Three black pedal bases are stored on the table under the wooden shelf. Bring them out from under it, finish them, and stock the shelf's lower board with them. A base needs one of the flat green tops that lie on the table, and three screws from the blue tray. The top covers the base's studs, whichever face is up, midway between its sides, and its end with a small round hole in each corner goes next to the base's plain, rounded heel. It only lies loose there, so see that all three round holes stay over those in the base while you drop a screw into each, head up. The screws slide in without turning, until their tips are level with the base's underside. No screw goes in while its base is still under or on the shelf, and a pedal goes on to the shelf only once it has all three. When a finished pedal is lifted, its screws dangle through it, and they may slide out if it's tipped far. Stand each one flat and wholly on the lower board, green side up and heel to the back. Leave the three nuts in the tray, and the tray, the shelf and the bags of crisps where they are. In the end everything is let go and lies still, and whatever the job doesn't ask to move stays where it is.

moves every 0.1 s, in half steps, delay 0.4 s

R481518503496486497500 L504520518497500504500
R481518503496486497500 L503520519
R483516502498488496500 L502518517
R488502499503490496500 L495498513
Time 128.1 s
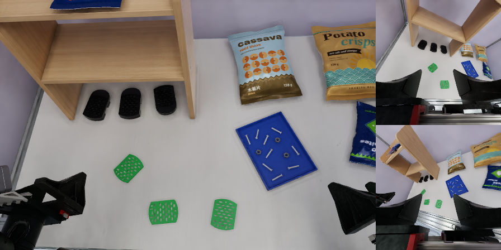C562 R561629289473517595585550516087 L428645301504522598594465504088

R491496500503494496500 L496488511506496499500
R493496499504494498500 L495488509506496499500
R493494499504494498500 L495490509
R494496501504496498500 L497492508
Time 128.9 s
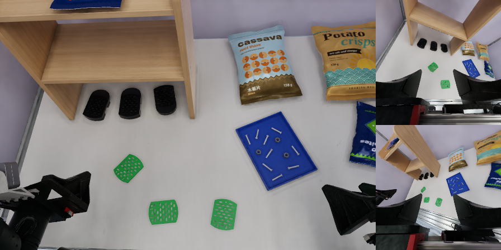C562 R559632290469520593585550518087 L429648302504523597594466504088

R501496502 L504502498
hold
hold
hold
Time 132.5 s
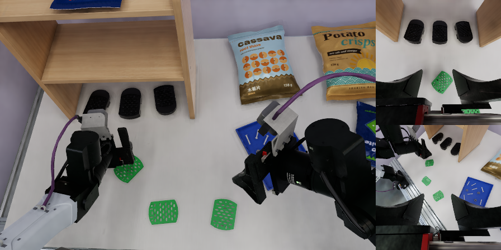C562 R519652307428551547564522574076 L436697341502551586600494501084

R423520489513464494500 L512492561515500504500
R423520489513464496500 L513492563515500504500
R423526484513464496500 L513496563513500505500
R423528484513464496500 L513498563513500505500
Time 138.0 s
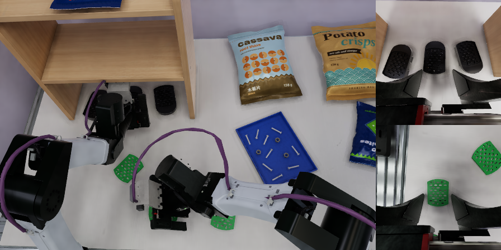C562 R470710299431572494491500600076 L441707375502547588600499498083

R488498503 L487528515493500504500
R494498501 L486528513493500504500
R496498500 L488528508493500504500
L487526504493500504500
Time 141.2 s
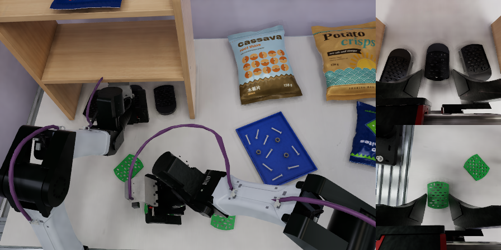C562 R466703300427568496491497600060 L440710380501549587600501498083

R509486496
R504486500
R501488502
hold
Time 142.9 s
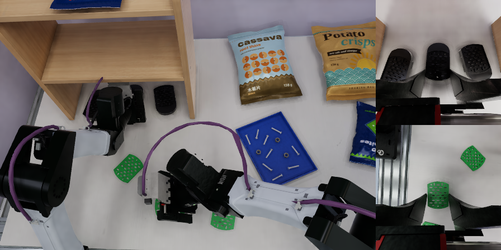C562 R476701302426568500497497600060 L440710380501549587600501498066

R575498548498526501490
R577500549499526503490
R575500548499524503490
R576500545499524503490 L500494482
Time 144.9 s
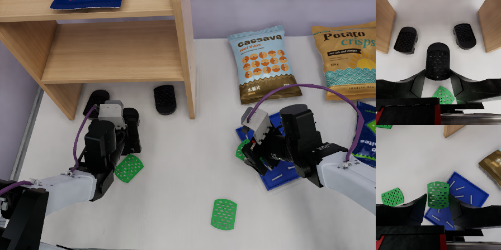C562 R530699335437566542556500583060 L441703352502547588600500497066

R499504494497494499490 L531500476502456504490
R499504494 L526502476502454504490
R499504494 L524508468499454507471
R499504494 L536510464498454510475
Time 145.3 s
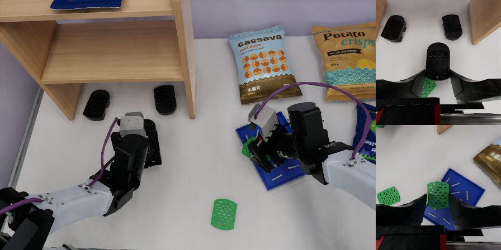C562 R534700336439566544559501581060 L455703342497550587600500504066

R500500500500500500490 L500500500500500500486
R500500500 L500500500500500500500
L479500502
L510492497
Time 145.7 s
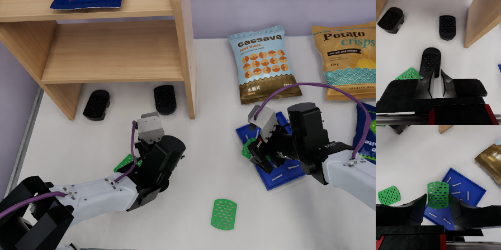C562 R534700336438566543557501582060 L467703341484549585598497520008

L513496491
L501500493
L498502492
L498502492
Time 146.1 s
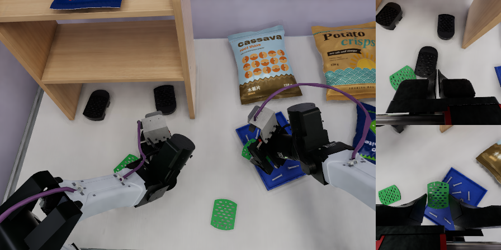C562 R534700335438566542557501582060 L468703341483550585597495523000

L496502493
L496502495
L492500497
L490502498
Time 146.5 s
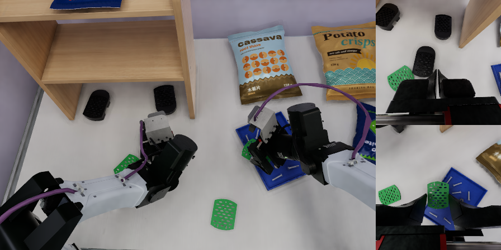C562 R534700335438566542557501582060 L470702341484550585598495521000

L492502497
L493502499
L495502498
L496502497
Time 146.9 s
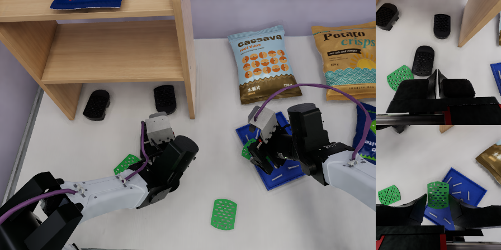C562 R534700335438566543557501582060 L470702341484550585598495521000

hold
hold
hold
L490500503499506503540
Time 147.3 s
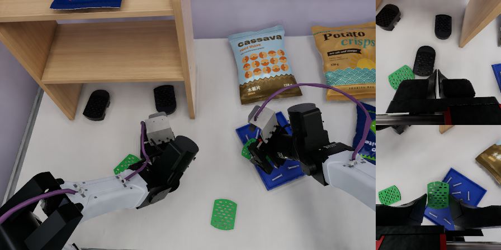C562 R534700335438566543557501582060 L470702341483549585598496522000

L480500505500510504540
L473500509500514504540
L472496511501518502540
L478486518504520498540
L484482521505522497526
L486484522505524497505
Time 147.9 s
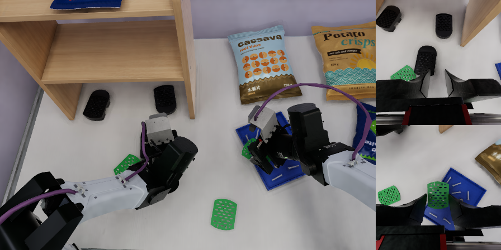C562 R534700336438566543558501582060 L468703340483550585598500520041

L489488523505524497500
L494496525505520497500
L502502528505518496500
L510500524505514493500
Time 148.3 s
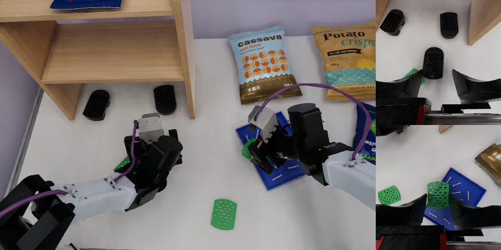C562 R534700336438566543558501582060 L461704341486550585599504514083

L511512519504510494500
L510518511502508495500
L509522509502506495500
L506516508502506495500
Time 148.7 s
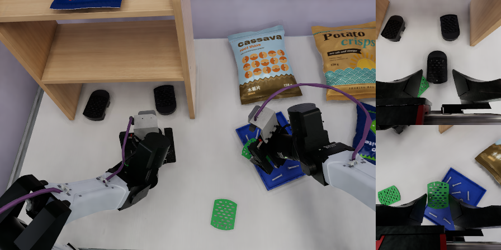C562 R534700336438566543558501582060 L459704344490549587600505508083

L506514508502506495500
L505512506504506494500
L505516506501504493500
L504518505501504493500
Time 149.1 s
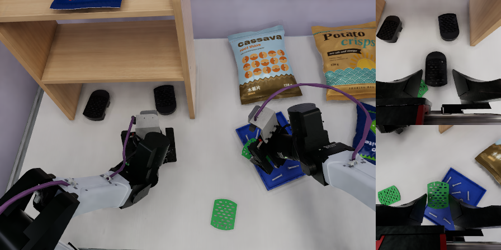C562 R534700336438566543558501582060 L459707346492549587600505507083

L504512505501504493500
L505506506503504492500
L504502505503504492500
L504502505501504493500
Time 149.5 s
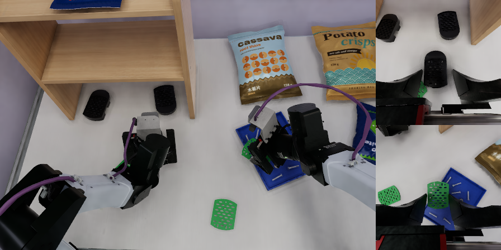C562 R534700336438566543558501582060 L459709346492549587600506506083

L504502505502504495500
L503502505502504495500
L502502504
hold
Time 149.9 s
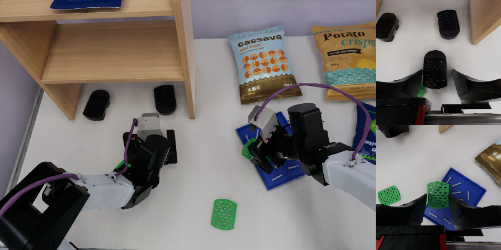C562 R534700336438566543558501582060 L459710346492548587600505506083

hold
hold
hold
hold
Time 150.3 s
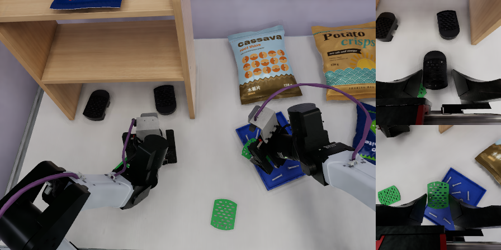C562 R534700336438566543558501582060 L459710346494548588600503505083

hold
L500500500498500501460
L500502500498500501460
L502502499498500501460
L500500500500500500460
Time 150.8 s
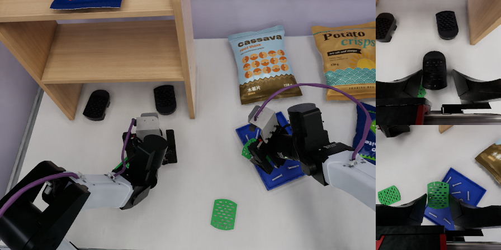C562 R534700336438566543558501582060 L460710347495548588600503504083

L500500500500498500460
L500500500500500500460
L500488500
L500474500
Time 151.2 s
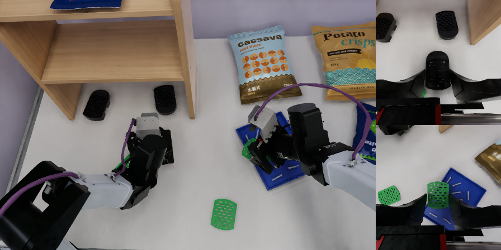C562 R534700336438566543558501582060 L460710347495548588600503504066

L510464493500492500490
L521454488500486500490
L542454482504470498490
L558458478507458496490
L557468472507448496490
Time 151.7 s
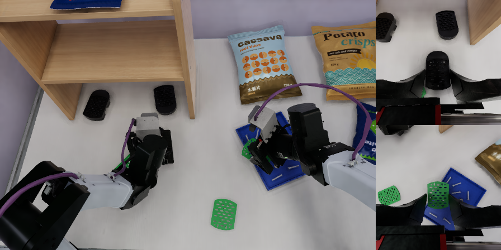C562 R534700336438566543558501582060 L460710346495549587600503504066

L539484470504446500490
L510496471502450504490
L493504472503456505490
L488504479505462506490
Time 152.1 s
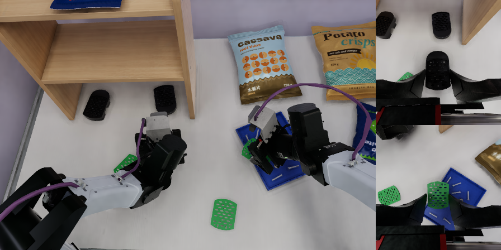C562 R534700336438566543558501582060 L469705343489549586599502511066

L492504484507470505490
L497500488509476505490
L495496494509482505490
L495494498511488504490
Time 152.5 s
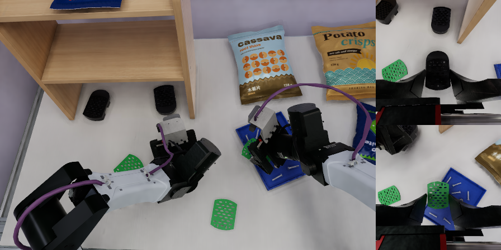C562 R534700336438566543558501582060 L476706339474551582596502530066

L494496501509490505490
L494502501507494505490
L494502501507494505490
L494502501504496505490
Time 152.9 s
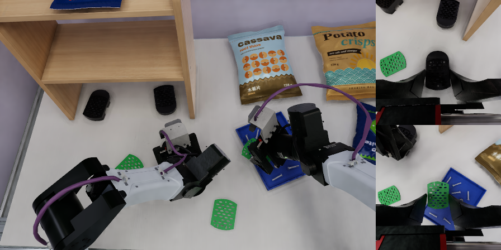C562 R534700336438566543558501582060 L476710337466551579592502538066

L496502500504496505490
hold
hold
hold
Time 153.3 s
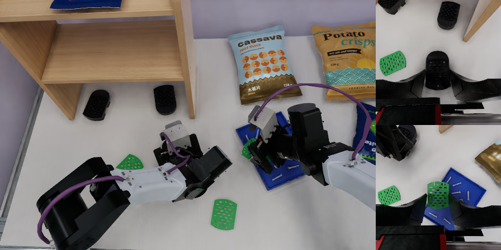C562 R534700336438566543558501582060 L476710337464549580592502540066

hold
hold
hold
hold
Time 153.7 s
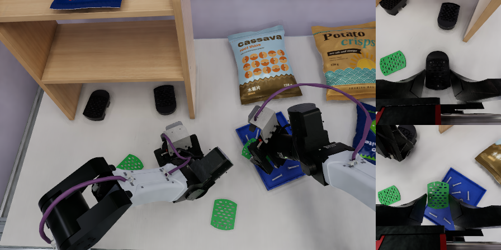C562 R534700336438566543558501582060 L476710337464547580592502540066

hold
L497500499498500501518
L497500499498500501518
L497500499498500501518
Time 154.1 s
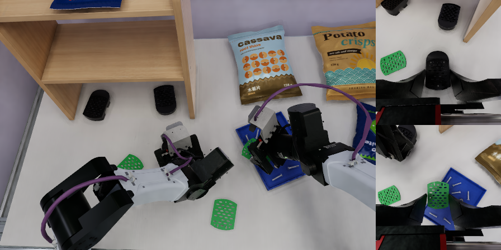C562 R534700335438566543558501582060 L476710337463547580591502541066

L500496500
L500496500
L500496500
L500496500
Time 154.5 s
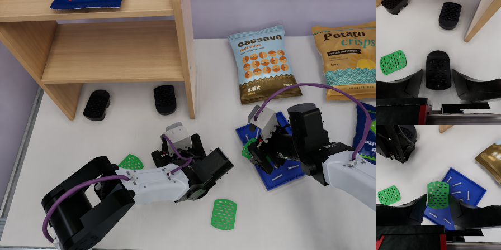C562 R534700335438566543558501582060 L476710337462547580591503542082

L500496500
L500496500
L502496499
L502496499
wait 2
L497482499501502497500
L496468500503500492500
L496450500507500488500
L495438498512500483500
L495432489514502482500
L497428484514504480500
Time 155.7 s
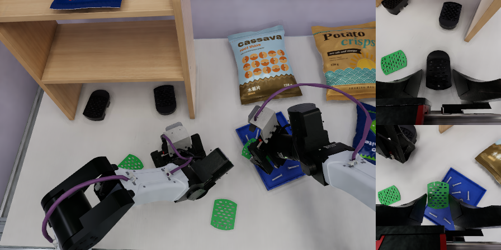C562 R534700335438566543558501582060 L476710336462548579591503541083

L470444488509512487500
L443462492503520492500
L436484496499522498500
R484500495499504498490 L435494508498526501500
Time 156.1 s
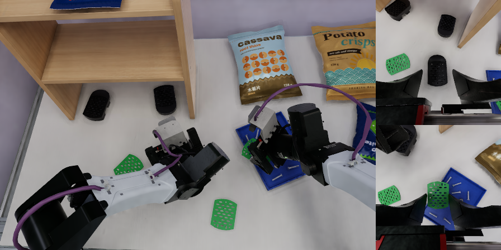C562 R534700335438566543558501582060 L476699336467547582591493540083

R468498489497508499490 L443500515498530501500
R455498482497514499490 L435506514495534504500
R468496489499514498490 L461502515498528501500
R463492493502522499490 L466498517501532502500
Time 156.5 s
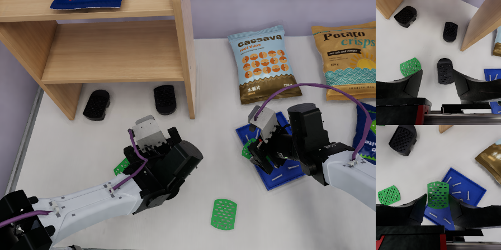C562 R534700335438566543558501582060 L466693334474548584593490535083

R454488496502530499490 L463500516499534503500
R437488489502534499490 L439506512498536505500
R454488496503528501490 L457500512501528502500
R454486502504534500490 L464498513502534504500
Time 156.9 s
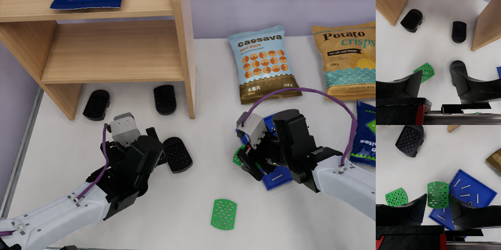C562 R528701331440569541558502581060 L453693335481552583596494526083

R450484507504538500490 L463500516500538504500
R434482501505538502490 L449504514500538504500
R419480498504540503490 L451502513502534504500
R423486502501546502490 L470500512504536503500
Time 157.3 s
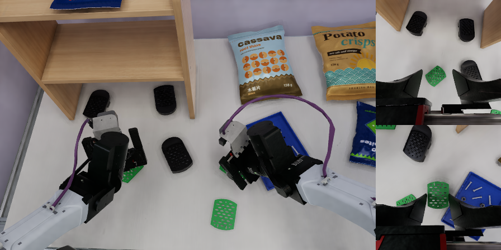C562 R519702326445571544564502577060 L441694336488555583599497516083

R432492502500546500490 L484500512504534503500
R440496500499544498490 L496500511505526502500
R454498502499540498490 L509498509506520499500
R462498505501536497490 L516498510508514498500
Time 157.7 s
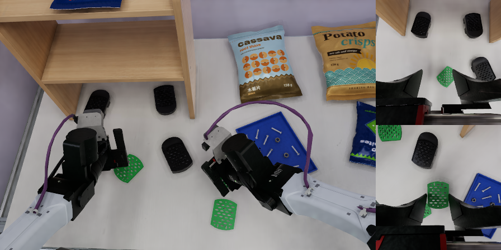C562 R508700321451571550572501569060 L430695337496558581600500505083

R470498506501532497490 L513498509508508498500
R478498509503528496490 L509498509507504496500
R482498509503524496490 L507498510507502496500
R485498510503520496490 L507496510507502496500
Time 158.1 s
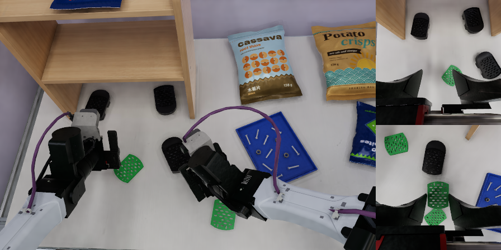C562 R497699318459572555581501559060 L428695337503559580600502495083

R485498510504518498490 L505494511508500498500
R483498511504518498490 L502496508
R482498509504516498490 L501498506
R482498509504516498490
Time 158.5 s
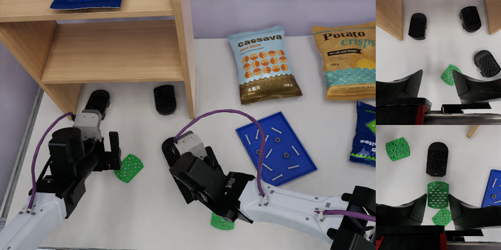C562 R493699316464573558586501552060 L428695337506559581600501492083

R487498511504514498490
R493498512504512498490
R498498514505510497490
R499498516505510497490
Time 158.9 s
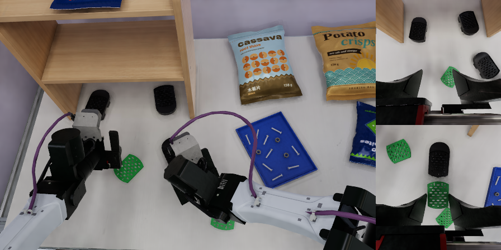C562 R490699316467574559588501548060 L429694338506556583600501492083

R497498517505508497490
R496498515505508497490
R495498513506506499490
R500500509504504498490
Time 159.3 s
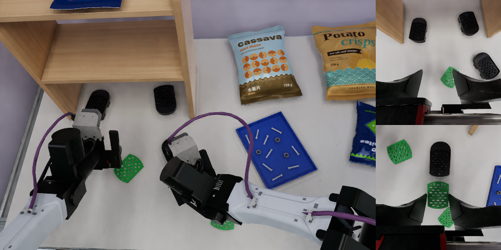C562 R489699315468574559589501546060 L429694339506556583600501492083

R500498504
hold
hold
hold
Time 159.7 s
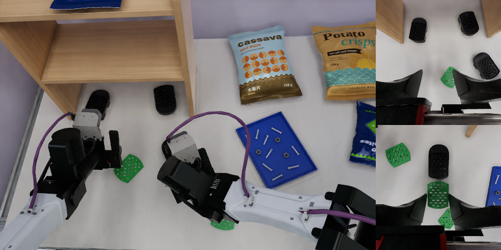C562 R489699317471574561590500544060 L429694339506556583600501492083

hold
hold
R490502520501500502490
R479500544
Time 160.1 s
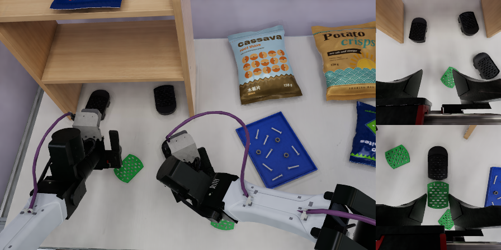C562 R489699317471573562590499543060 L429694339506556583600501492083

R467502570502500504490
R466500581
R474500579502498504490
R482498554
R484502539499494503490
R484506535499494503490
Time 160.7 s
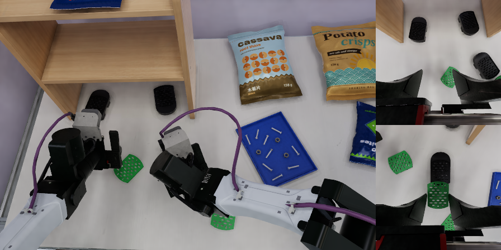C562 R484699322471572563591499542060 L429695338506556582600501492083

R482508536499494503490
R487512533
R493508530
R494506525
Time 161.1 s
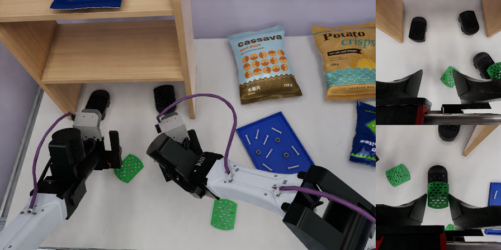C562 R482700331472572564591499541060 L429695338506556582600501492083

R494508521498496501490
R495512516
R495516516
R500512513497496499490
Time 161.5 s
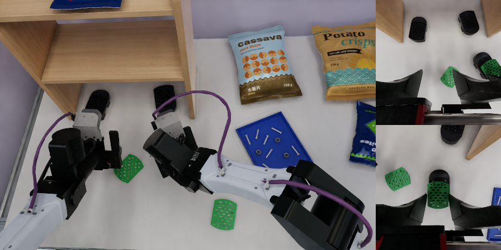C562 R480702334472572563591499541060 L429695338506556582600501492083

R500506513
R500498513
R502496513
R503498510
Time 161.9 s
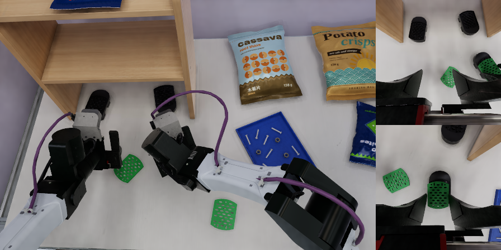C562 R479704335473573563591498541060 L429695338506556582600501492083

R503498510
R503498510
R501498506
hold
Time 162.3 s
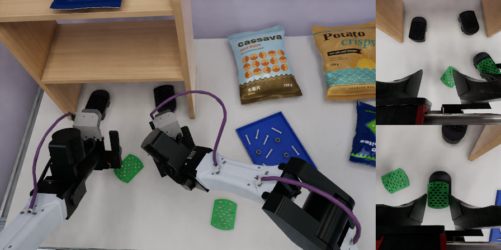C562 R478705335473573562591498542060 L429695338506556582600501492083

R495498498
R496498500
R496498502
R498498501
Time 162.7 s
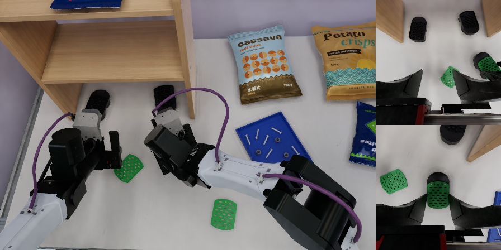C562 R479705336472574561591499542060 L429695338506556582600501492083

hold
hold
hold
hold
